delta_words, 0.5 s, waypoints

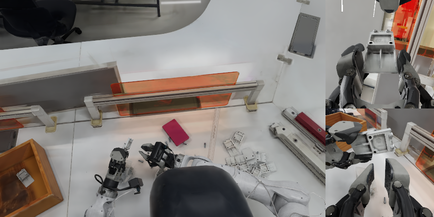R -104 976 367, -92 8 38, 38 -5 92, 16. L -179 978 361, 34 -26 90, 18 96 21, 49. Camera 1257, -2 87 50, 100 2 0

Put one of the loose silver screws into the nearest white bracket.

R right 61 down 85 away 31 tipaway 11 ccw 18 tipright 27 close 1 L right 0 tipaway 0 close 44
